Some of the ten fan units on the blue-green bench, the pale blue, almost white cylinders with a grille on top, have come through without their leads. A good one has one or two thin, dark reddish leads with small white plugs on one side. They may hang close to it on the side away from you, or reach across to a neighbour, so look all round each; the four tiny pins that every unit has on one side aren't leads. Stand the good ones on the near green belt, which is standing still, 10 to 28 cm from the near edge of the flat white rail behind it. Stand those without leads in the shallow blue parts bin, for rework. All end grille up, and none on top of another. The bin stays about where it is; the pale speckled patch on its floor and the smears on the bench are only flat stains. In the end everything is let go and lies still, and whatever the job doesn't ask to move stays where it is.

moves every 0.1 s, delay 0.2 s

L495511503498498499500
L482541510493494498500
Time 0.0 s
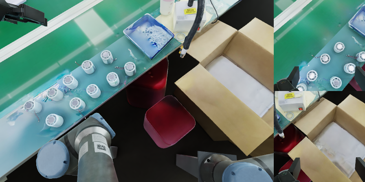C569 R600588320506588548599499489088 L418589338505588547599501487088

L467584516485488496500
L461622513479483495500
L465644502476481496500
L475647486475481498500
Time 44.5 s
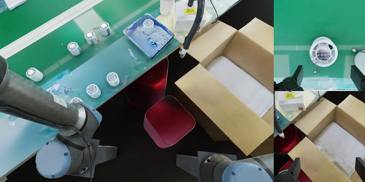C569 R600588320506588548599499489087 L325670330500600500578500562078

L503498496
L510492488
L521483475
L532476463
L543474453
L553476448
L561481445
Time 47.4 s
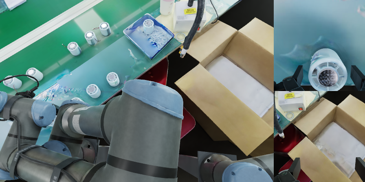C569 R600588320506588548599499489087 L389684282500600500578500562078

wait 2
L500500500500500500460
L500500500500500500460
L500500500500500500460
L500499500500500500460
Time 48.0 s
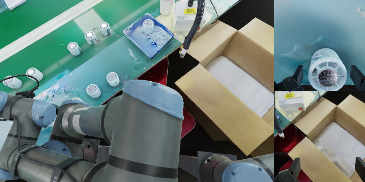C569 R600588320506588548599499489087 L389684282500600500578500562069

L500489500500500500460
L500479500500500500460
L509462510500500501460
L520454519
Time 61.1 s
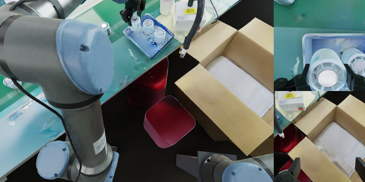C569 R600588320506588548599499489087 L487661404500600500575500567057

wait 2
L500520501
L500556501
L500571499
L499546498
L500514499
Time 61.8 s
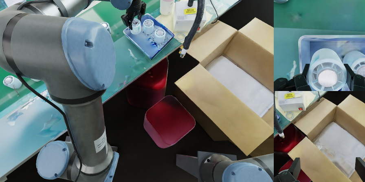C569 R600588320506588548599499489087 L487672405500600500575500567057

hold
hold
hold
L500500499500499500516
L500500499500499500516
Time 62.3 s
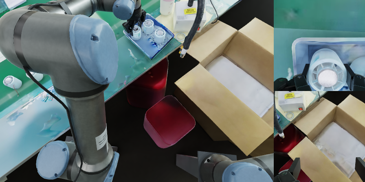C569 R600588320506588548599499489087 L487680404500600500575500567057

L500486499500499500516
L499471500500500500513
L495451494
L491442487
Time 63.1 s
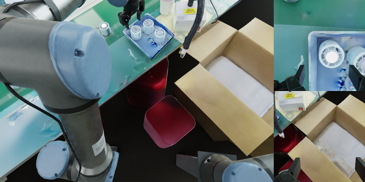C569 R600588320506588548599499489087 L485661401500600500574500567073

L495499498
L484496490
L468491478
L453487465500501500500
L443486452500502500500
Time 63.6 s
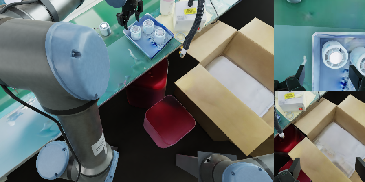C569 R600588320506588548599499489087 L481661399500600500574500567073

L437489439
L436493428501502500500
L438499420
L445506414501502500500
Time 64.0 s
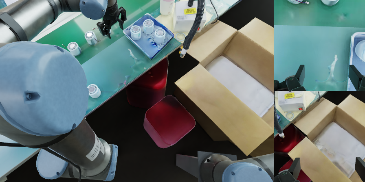C569 R600588320506588548599499489087 L461657380500600499575500566073

L453513412500502500500
L462520413
L471524419500502500500
L480526427
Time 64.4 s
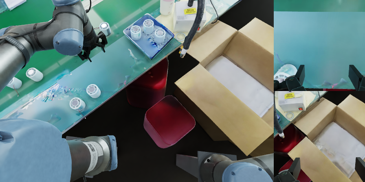C569 R600588320506588548599499489087 L441660349500600500577500564073

L488525440
L493521455500501500500
L496514473
L498506488
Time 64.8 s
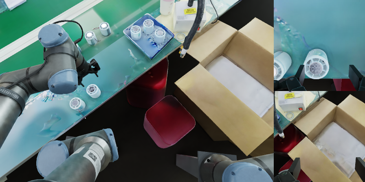C569 R600588320506588548599499489087 L434669324500600500578500563073

L499501497
hold
hold
hold
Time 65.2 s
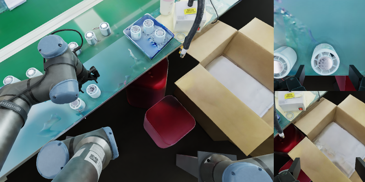C569 R600588320506588548599499489087 L433671319500600500578500562073

hold
L500509500
L500526501
L500541500
L500538498
L501520498
L500505500
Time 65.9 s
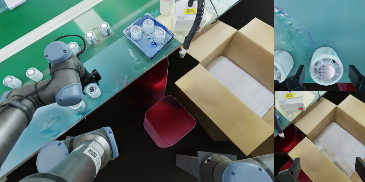C569 R600588320506588548599499489087 L433681319500600500578500562073

hold
hold
hold
L500500501501500500460
L500500501501500500460
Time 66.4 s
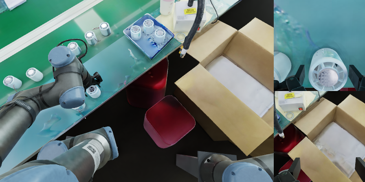C569 R600588320506588548599499489087 L433684319500600499578500562073

L500499500500500500460
L500498499500500500460
L500488500500500500460
L500479501500500500460
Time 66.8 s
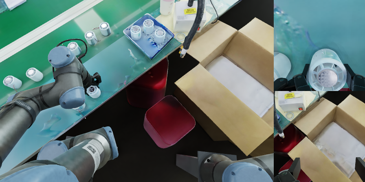C569 R600588320506588548599499489087 L433684319500600500578500562057

L515468513
L530465525
L526475522
L511490509
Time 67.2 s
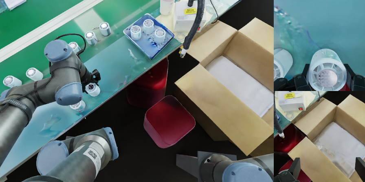C569 R600588320506588548599499489087 L436676321500600499578500562057

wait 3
L502498504
L508492517
L518484537
L531478557500499500490
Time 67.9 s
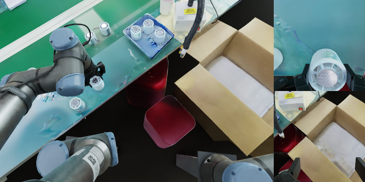C569 R600588320506588548599499489087 L441671325500600499578500562057

L545476570
L560477577500498500490
L575482577
L587488573500498500490
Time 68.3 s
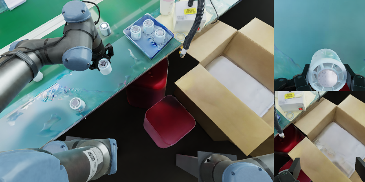C569 R600588320506588548599499489087 L453663346500600500578500563057

L594496563
L593502551500498500490
L585506538
L569507526
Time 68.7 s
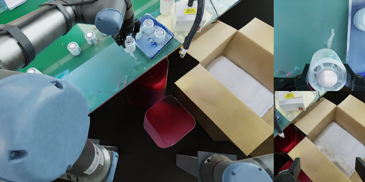C569 R600588320506588548599499489087 L484659372500600500576500565057

L545505514
L520503505
L505501501
hold
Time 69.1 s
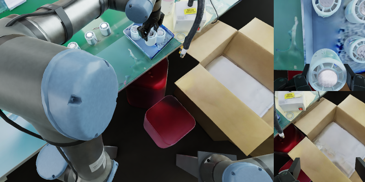C569 R600588320506588548599499489087 L507661381500600500576500565057

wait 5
L500519502
L500555502
L500570499
L499547497
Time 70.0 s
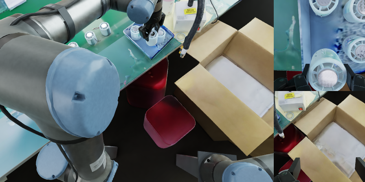C569 R600588320506588548599499489087 L508665381500600500576500565057

L499514498
hold
hold
hold
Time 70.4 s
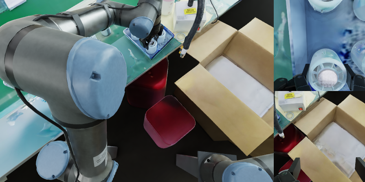C569 R600588320506588548599499489087 L508680381500600500576500565057

L499500499500499500516
L499500499500499500516
L500486499500499500516
L500472500500500500512
L500459502
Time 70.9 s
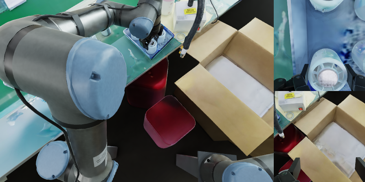C569 R600588320506588548599499489087 L508680381500600500575500566066

L500457502
L500471502
L500486501
L500498501
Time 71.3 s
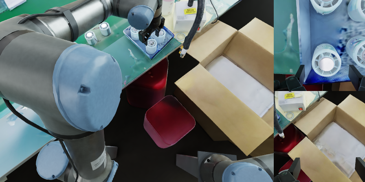C569 R600588320506588548599499489087 L508667381500600499575500566072

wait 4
L494497501
L475492499
L449485495
L423479487
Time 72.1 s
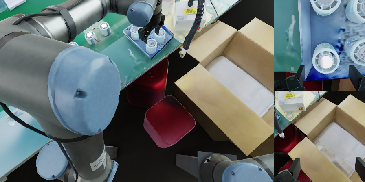C569 R600588320506588548599499489087 L506665381500600500575500566072

L404476477500501500500
L391476463
L386480449500502500500
L389486435
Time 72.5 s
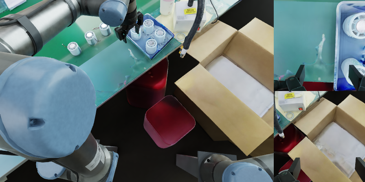C569 R600588320506588548599499489087 L478657375500600500576500565072

L398494422
L412503413499501500500
L428513409
L444522411500502500500
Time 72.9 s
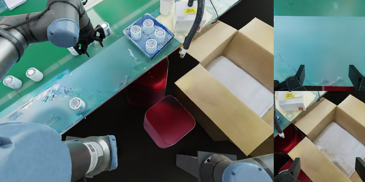C569 R600588320506588548599499489087 L442652355500600500577499564072

L459528417
L473532426
L484533438
L492531451499501500500
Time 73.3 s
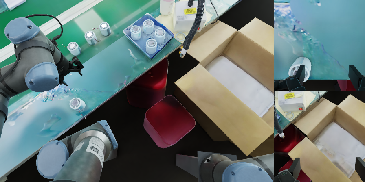C569 R600588320506588548599499489087 L418660320500600501578499563072

L496526465
L499517479
L500508490
L501503497
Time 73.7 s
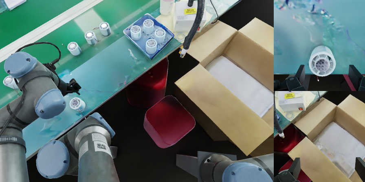C569 R600588320506588548599499489087 L415670303500600500578500562072

L500502499
L501502499
hold
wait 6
L499508500
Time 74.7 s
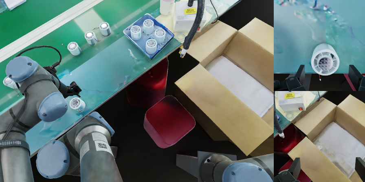C569 R600588320506588548599499489087 L415671302500600500578500562072

L499525501
L499540500
L501537499
L501520499
L500505500
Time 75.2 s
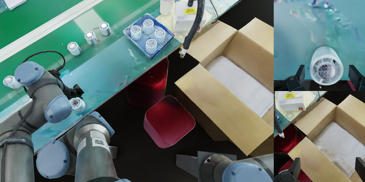C569 R600588320506588548599499489087 L415681302500600500578500562072

hold
hold
hold
L499500500500500500460
L499500500500500500460
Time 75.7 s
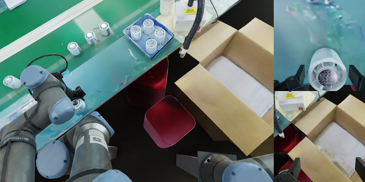C569 R600588320506588548599499489087 L415684301500600500578500562072

L500499500500500500460
L500498500500500500460
L500482500500500500460
L499466501501500500460
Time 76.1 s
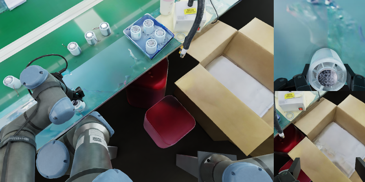C569 R600588320506588548599499489087 L415684301500600499578500562057

L490452513
L481450524
L483467521
L493486509
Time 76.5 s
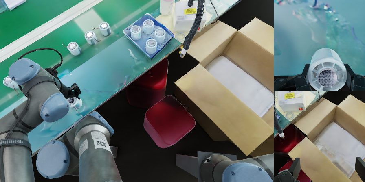C569 R600588320506588548599499489087 L413672303501600500578500562057

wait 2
L498498504
L491495511
L482492523
L471490535
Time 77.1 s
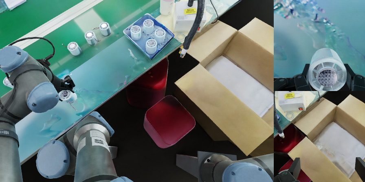C569 R600588320506588548599499489087 L410666308501600500578500562057

L463491546
L456495555
L452501561
L449510565
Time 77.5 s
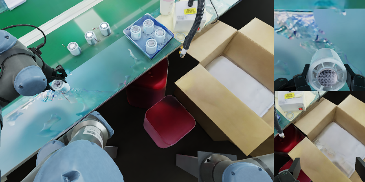C569 R600588320506588548599499489087 L399663320501600500578500562057

L448518567
L449526565
L453532561
L459535554
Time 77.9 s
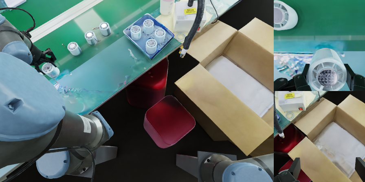C569 R600588320506588548599499489087 L381667344501600500578500562057

L466534545
L475528534
L485519521
L493508510
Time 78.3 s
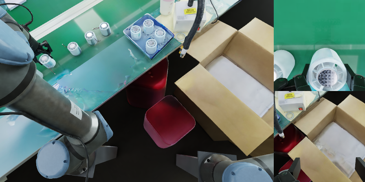C569 R600588320506588548599499489087 L367679362501600500578500562057

L498502503
hold
hold
hold
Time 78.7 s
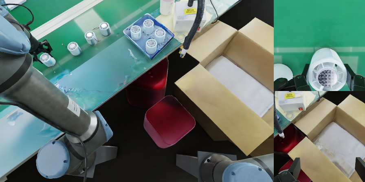C569 R600588320506588548599499489087 L364683366501600500578500562057

L499499501500500500521
L500499501500500500521
L500488501500500500521
L500478500500500500516
L499457501
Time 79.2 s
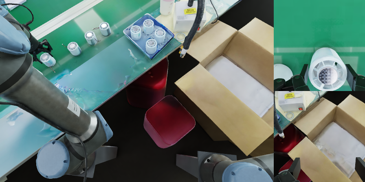C569 R600588320506588548599499489087 L364683366501600500578499562068

L499446501
L499442501
L499448500
L499469500
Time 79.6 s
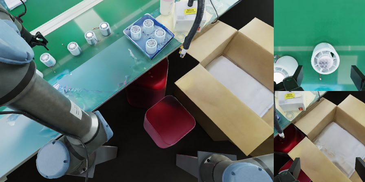C569 R600588320506588548599499489087 L364668366501600500578499562078

L499486501
hold
hold
hold
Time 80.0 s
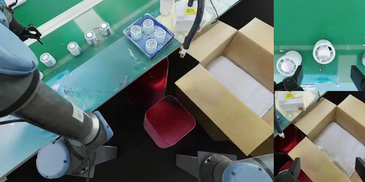C569 R600588320506588548599499489087 L364658366501600500578499562078

hold
hold
hold
hold
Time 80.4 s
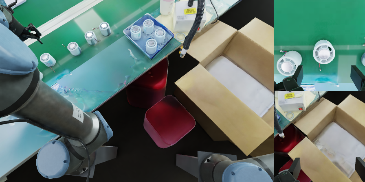C569 R600588320506588548599499489087 L364658366501600500578499562078

hold
hold
hold
hold
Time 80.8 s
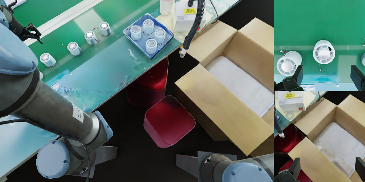C569 R600588320506588548599499489087 L364658366501600500578499562078

hold
hold
hold
hold
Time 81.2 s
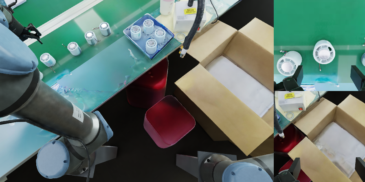C569 R600588320506588548599499489087 L364658366501600500578499562078

done
